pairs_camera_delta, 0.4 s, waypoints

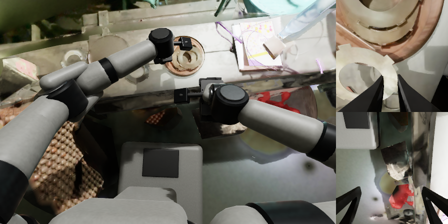R 129 -24 621, 2 21 98, 2 -98 21, 89. L -22 -207 751, 3 20 98, 17 96 -20, 20. Camera 744, -3 -20 -98

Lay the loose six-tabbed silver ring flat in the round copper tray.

R: position x=+0 y=+0 z=+0 | L: position x=+47 y=-2 z=+4 rotation rx=+0.4 ry=+1.1 rz=+4.9 grip=-20
